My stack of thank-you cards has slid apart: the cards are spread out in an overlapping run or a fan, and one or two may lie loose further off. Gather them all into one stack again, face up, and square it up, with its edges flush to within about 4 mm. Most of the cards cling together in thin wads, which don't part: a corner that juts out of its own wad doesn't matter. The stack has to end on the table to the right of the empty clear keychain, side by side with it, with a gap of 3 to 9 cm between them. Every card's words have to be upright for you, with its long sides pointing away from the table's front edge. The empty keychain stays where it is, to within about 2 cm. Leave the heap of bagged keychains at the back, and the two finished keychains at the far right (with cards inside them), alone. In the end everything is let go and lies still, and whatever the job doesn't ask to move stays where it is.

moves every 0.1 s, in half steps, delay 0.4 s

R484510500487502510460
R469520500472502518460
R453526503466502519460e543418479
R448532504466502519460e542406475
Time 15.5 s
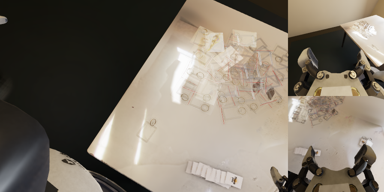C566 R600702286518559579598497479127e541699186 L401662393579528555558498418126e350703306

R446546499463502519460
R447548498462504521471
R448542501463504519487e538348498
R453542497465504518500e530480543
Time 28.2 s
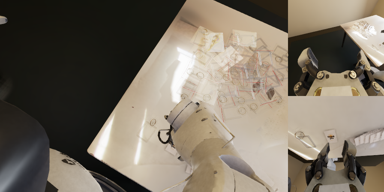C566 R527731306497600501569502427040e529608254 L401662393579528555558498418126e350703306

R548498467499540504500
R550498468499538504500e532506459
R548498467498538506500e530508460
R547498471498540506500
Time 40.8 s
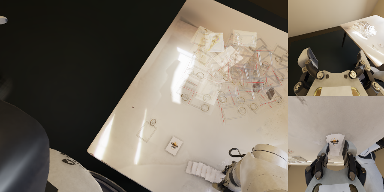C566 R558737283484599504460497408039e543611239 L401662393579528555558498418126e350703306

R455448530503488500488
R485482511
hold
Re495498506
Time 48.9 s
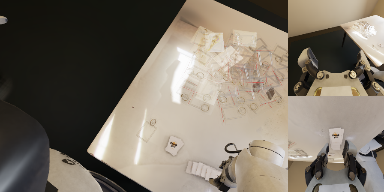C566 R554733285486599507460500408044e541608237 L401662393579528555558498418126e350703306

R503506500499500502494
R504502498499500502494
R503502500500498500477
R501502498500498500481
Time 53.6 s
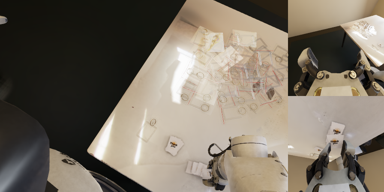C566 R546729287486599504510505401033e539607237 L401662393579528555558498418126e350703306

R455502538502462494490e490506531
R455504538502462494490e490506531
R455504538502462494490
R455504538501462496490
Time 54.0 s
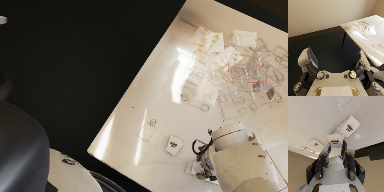C566 R539729294490599503537506407033e537607241 L401662393579528555558498418126e350703306

R457506537499462494490
R458510538501462493490
R458514538499462494490
R466518529499464494490
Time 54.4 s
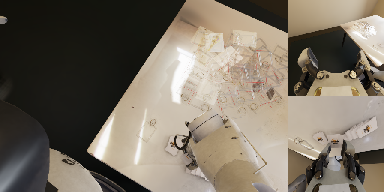C566 R531730301494600501561505421033e534608248 L401662393579528555558498418126e350703306

R477522522499464494490
R487522510500478497490e502516520
R495520503500494500490e510516510
R497514500
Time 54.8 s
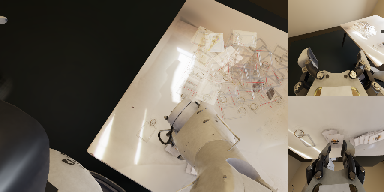C566 R524732308499600500580501440033e529609256 L401662393579528555558498418126e350703306

R499510502
R499504502500500500514
R499502502500500500512
R505478497500508500509
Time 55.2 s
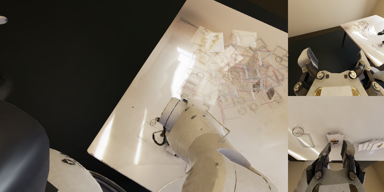C566 R522736309500600500585500448033e529611259 L401662393579528555558498418126e350703306

R512456492500516500500
R509464495502510501500
R504488498
hold
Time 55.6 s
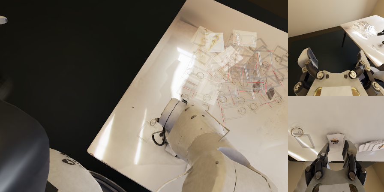C566 R522735309500600500584500446043e529611259 L401662393579528555558498418126e350703306

hold
hold
R509498492500516500500
R518498484500532503500
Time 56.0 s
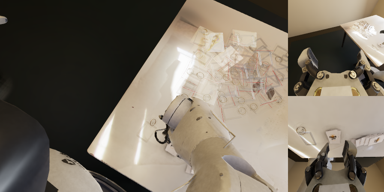C566 R523731308500600500582501442043e529609255 L401662393579528555558498418126e350703306

R528496479502538504500
R533496476502538504500
R534498474501538506500
R534498474501538506500
R534498474499538504500
R534498474499538504500
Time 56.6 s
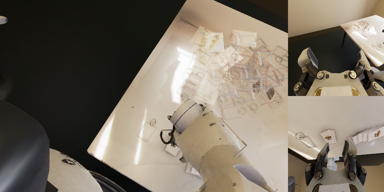C566 R528730304497600501565503424043e533608251 L401662393579528555558498418126e350703306

R535498477499538504500e524504465
R534498474499538504500
R533498476499538504500
R534500474499538504500
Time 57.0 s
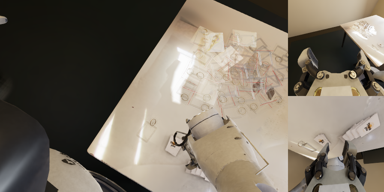C566 R534730299493600503541505409043e537609244 L401662393579528555558498418126e350703306

R534500474498538506500
R533500476498536506500
R524500486499522502500
R520500488499518502500
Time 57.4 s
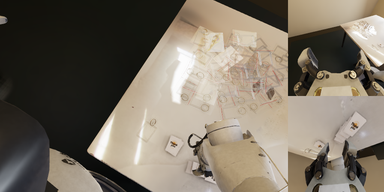C566 R541730295491599504514506401043e541609238 L401662393579528555558498418126e350703306

R517498488500520503500e493492499
R522498489499520502500e492492501
R519500490499514502500
R512500495500510500500
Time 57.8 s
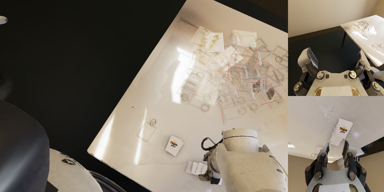C566 R545730291488599505496504400043e542609235 L401662393579528555558498418126e350703306

R512500495499514502500
R512500495497518503500
R515500491497520503500e492494506
R512500492499518502500e491492508
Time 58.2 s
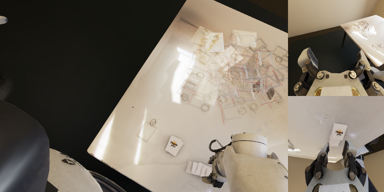C566 R548730288487599506484503401043e542608235 L401662393579528555558498418126e350703306

R508500496500510500500
R506500499
hold
hold
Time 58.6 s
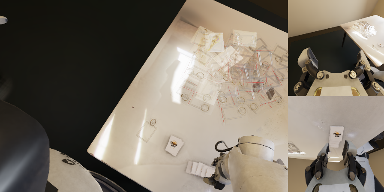C566 R550730287485599506472502404043e541608235 L401662393579528555558498418126e350703306

R499516502
R496532502
R497532497497500500500
R500524500496498502500
R503514503
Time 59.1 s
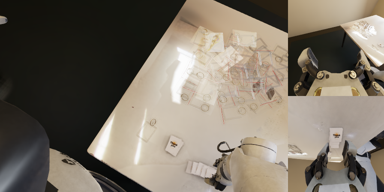C566 R551731287486599507470502404043e541609236 L401662393579528555558498418126e350703306

R502510501
R503506500500500500495
R504502501500500500495
R504500501500500500478
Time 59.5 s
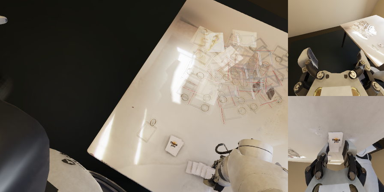C566 R551736287485599505471500404043e543611238 L401662393579528555558498418126e350703306

R502500501500500500480
R470468511500492500488
R438436524499484502488
R453450526500486500488
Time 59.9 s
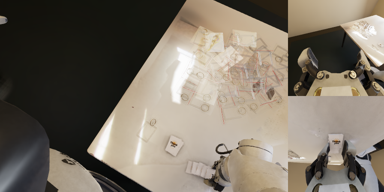C566 R551737287485599505471500404033e542611238 L401662393579528555558498418126e350703306

R485482511
hold
hold
hold
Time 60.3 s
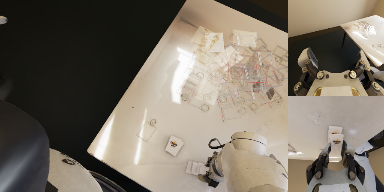C566 R544729290484599503478500403032e540608238 L401662393579528555558498418126e350703306

R500500500507454498490
R500500500515408497490
R480498517514422499490
R468500526507446495490
R459502534504458493490
R455502536504462493490
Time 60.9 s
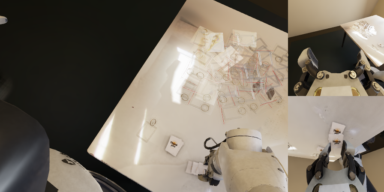C566 R544729289486599503508504400032e540608237 L401662393579528555558498418126e350703306

R454502537502462494490
R454504537502462494490
R454506540501462493490
R454504540501462493490
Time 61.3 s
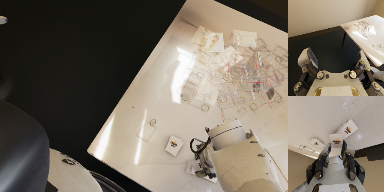C566 R538729296490599503541507409032e539608240 L401662393579528555558498418126e350703306

R454508540501462493490e482510540
R455510538499462494490e484514541
R462516531498462496490
R474520525499462494490
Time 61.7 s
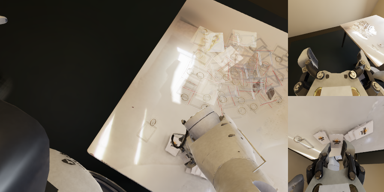C566 R529730303495600501565504424032e535609249 L401662393579528555558498418126e350703306

R485520511500478497490
R492520504500494500490
R499514502
R499510502
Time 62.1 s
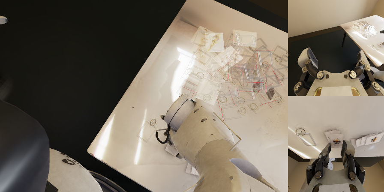C566 R523732309500600500583500445032e531610256 L401662393579528555558498418126e350703306

R500504503500500500514
R502502501500500500513
R508478496500508500510
R512456492500516500500
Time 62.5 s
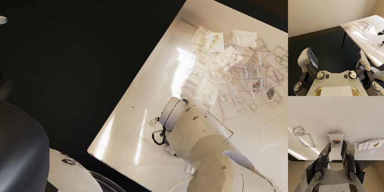C566 R522735309500600500585500447032e530612258 L401662393579528555558498418126e350703306

R511466496501512498500
R506488499
hold
hold
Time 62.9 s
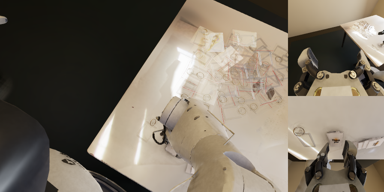C566 R523731309500600500582500442044e530611257 L401662393579528555558498418126e350703306

hold
R500500500499548502500
R498500499500594500500
R499500502500606500500
R497500497500606500500
R521502481500580503500
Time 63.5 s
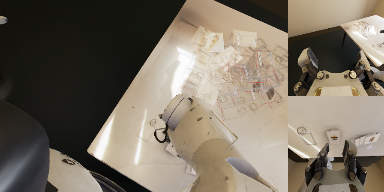C566 R524730308500600500571500430044e530609255 L401662393579528555558498418126e350703306

R548500464501556506500e504484473
R563500456502536507500
R560498456504528508500
R546500463502522507500
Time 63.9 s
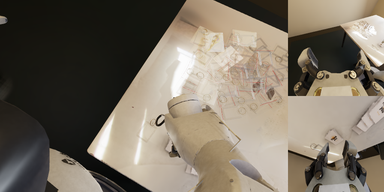C566 R524730308498600501511501401044e532609252 L401662393579528555558498418126e350703306

R542500468501520506500
R538500469501520506500
R537500471501518506500
R529500477501514506500
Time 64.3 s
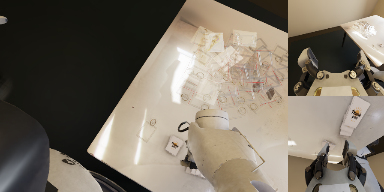C566 R535730299494600503489502401044e536607245 L401662393579528555558498418126e350703306

R520500485500508503500e498496496
R516500490500508503500e494494501
R518500491499510502500
R518500491500512503500
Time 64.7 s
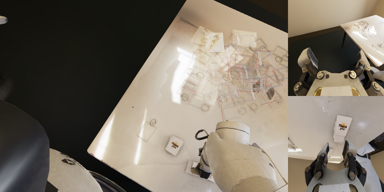C566 R542730293490599504477501403044e539608240 L401662393579528555558498418126e350703306

R516500493500510503500
R514500493500510503500
R512500495500508503500
R514500493500508503500
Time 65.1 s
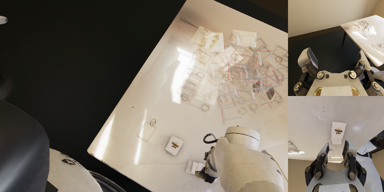C566 R545730291488599504471500404044e539607238 L401662393579528555558498418126e350703306

R511500496502506501500
R506500499e492496506
Re491494508
hold
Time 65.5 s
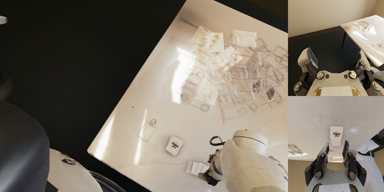C566 R547730289486599505466500406044e540608237 L401662393579528555558498418126e350703306

hold
hold
hold
R496516502
